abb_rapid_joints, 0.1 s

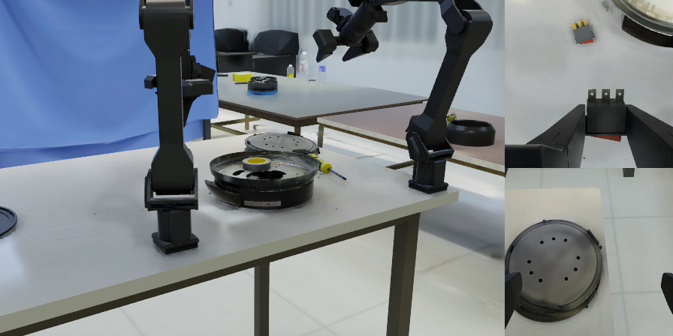R joints 1 71 73 -44 -1 1, 354 -301 273, 74 3 -67, 2 -100 -2, 86. L joints -25 89 82 -85 0 57, 234 201 172, -2 1 -100, -99 -13 2, 20. Camera -805 625 385, 83 -48 -28, -50 -86 0
T_ROB_R: MoveAbsJ [1.2,71.3,73.2,-44.2,-0.7,0.6], vmax, fine, tool0;
T_ROB_R: g_MoveTo 86.0;
T_ROB_L: MoveAbsJ [-25.1,88.6,82.3,-85.0,-0.2,57.1], vmax, fine, tool0;
T_ROB_L: g_MoveTo 20.3;

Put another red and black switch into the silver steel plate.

T_ROB_L: MoveAbsJ [-26.3,88.6,81.5,-84.4,-0.3,56.3], vmax, fine, tool0;
T_ROB_L: g_MoveTo 7.8;
